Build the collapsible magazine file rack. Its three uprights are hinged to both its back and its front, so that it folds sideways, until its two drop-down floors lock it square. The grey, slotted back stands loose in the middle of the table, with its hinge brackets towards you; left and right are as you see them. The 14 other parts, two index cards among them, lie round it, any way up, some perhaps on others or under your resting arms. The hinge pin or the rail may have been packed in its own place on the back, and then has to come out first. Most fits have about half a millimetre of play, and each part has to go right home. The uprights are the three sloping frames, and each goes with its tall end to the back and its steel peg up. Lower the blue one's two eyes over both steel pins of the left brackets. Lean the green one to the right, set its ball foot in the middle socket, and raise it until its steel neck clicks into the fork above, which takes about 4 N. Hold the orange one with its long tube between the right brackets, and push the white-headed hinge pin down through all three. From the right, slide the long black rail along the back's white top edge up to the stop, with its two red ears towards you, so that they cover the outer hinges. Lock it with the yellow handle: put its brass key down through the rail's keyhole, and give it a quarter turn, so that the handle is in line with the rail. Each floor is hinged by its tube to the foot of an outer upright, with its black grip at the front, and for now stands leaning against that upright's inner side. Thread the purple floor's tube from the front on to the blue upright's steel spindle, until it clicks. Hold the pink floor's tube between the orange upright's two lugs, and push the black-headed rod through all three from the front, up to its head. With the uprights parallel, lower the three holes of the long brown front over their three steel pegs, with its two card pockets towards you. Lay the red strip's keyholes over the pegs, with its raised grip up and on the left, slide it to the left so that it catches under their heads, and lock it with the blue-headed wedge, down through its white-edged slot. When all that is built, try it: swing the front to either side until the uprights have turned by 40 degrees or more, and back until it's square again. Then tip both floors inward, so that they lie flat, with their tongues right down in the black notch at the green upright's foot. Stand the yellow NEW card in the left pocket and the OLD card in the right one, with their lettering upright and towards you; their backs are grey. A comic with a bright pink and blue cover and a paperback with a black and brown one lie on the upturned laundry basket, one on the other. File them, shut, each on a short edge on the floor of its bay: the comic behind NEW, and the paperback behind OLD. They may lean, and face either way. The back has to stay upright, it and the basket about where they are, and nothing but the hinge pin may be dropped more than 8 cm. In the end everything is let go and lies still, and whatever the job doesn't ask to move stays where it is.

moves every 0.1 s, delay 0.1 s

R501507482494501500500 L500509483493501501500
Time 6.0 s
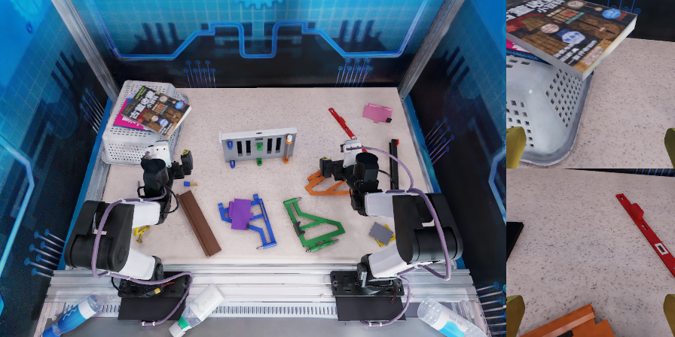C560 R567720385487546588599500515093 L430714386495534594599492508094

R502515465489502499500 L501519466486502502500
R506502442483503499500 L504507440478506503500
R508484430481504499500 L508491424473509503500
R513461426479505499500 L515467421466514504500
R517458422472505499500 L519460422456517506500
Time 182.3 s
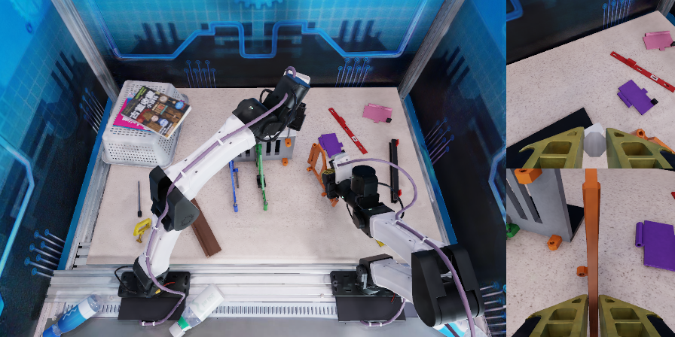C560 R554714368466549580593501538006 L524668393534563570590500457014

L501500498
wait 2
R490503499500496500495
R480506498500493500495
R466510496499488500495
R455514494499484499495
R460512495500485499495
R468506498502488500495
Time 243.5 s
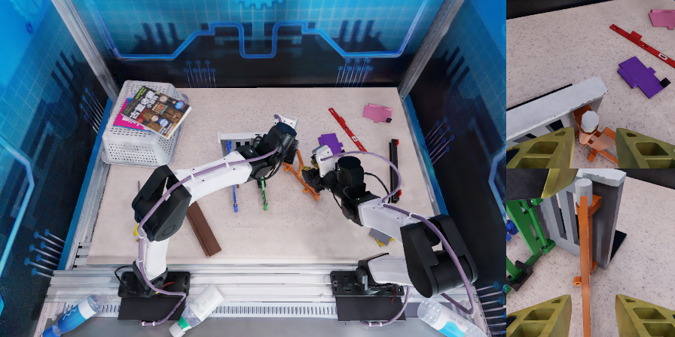C560 R543708371452543576585501553028 L521699382542556571591475466027

R543520468471522509500 L494452461495481444500
R552526471464531514500 L494459466496483450500
R557529473460537517500 L493461473498485456500
R558529477459541518523 L495460484501487465500
R556525478459542518523 L495459490503489471500
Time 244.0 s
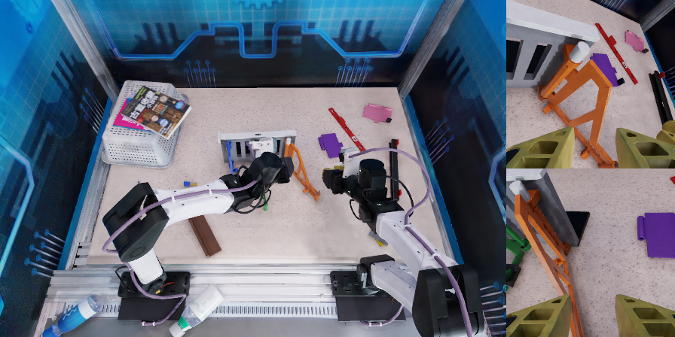C560 R560708367470556577595526518039 L519701368552547571578439484027

R554524477460542519512 L497457498505491478500
R553524475461542519500 L496457502506493484500
R551526472460543519500 L496458504507495487500
R548526469460543520500 L496460503507495490500
R547523468461543520500 L495462503507496491500
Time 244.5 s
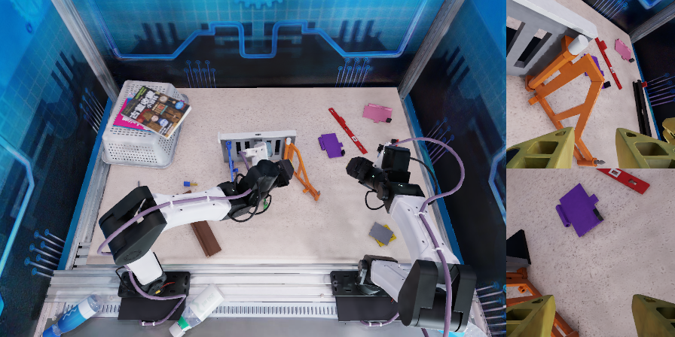C560 R583708367494578563576545452051 L520699367554542573571431488027

R546522466461543521500 L495463503506496492500
R543521464461543521500 L495463503506496492500
R539520462461543522500 L495463503506496492500
R535519461462543522500 L495463502506496492500
R533518460462544523500 L495463503507496492500
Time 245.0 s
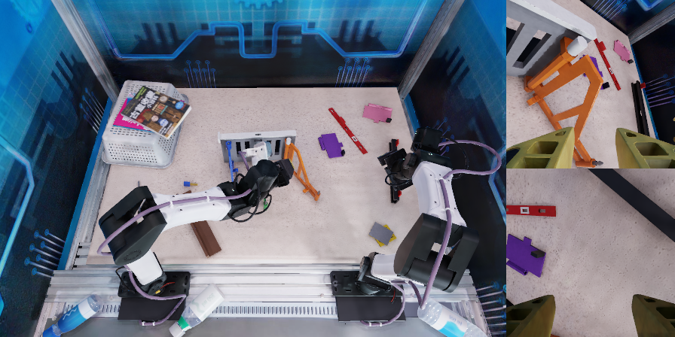C560 R603709366500592540533538413051 L520698367554542573570430488027

R530519462463541522500 L495467502506496493500
R527520465465538522500 L497473502505497494500
R516526468470530519500 L497476502504497495500
R507531469473522517500 L497476502504497495500
R493532469478512514500 L497476502505498495500
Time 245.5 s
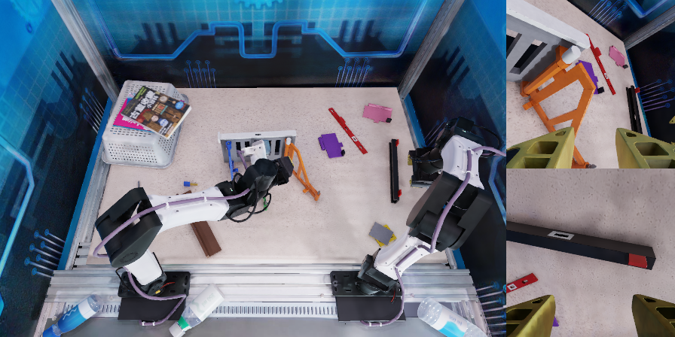C560 R620715366495598518484517403051 L519696367554540574569429488027

R487530471482506511500 L497476502505498495500
R485521473485503509500 L497476501505498495500
R484518473486502508500 L497476501505498495500
R485516474486501508500 L497476501504498495500
R485516473486501508500 L497476501504498495500
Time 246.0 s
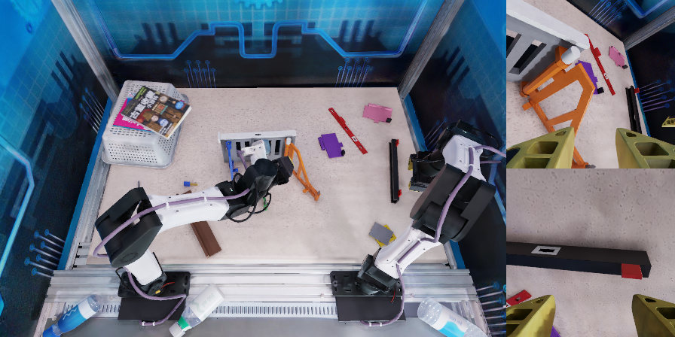C560 R620717366493598516481515403051 L519696367554539575569429488027

R485516473486501508500 L497476501504498495500
R485516473486501508500 L497476501504498495500
R485516473486501508500 L497476501504498495500
R485516473486500508500 L497479501504498496500
R485516473486500508500 L499486502503498497500
R486514475487500507500 L500494502
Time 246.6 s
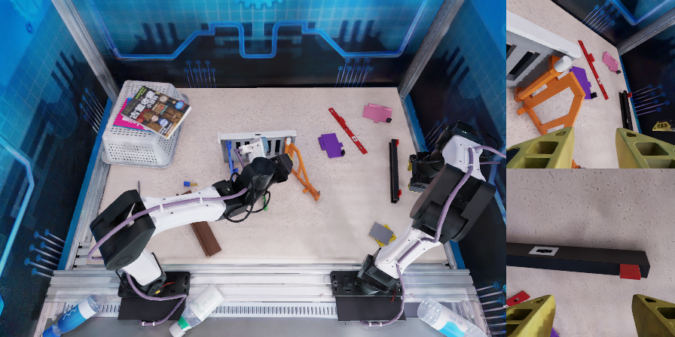C560 R620718365493599515481513403051 L519690367554535576566426487027

R487511476487500507500 L501498501
R487511476487500507500 L502498501
R487511477488500507500 L502498501
R487510477488500506500 L502498501
R487509477488500506500 L502498501
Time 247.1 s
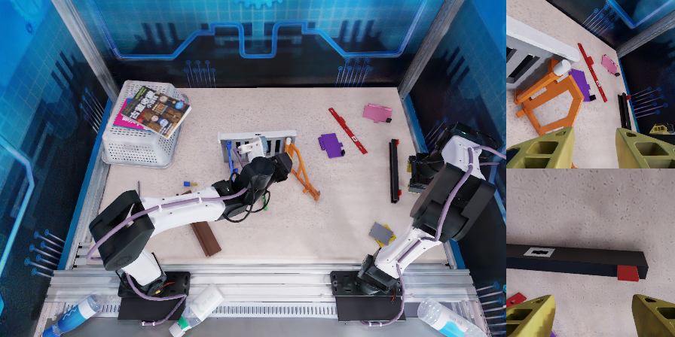C560 R620719365492599514480513403051 L518690367554535577566426487027

R487510477488500506500 L502498501
R487509477488500506500 L502498500
R487509477488500506500 L502499500
R487509477488500506500
R487510477488500507500
R487509477488500507500
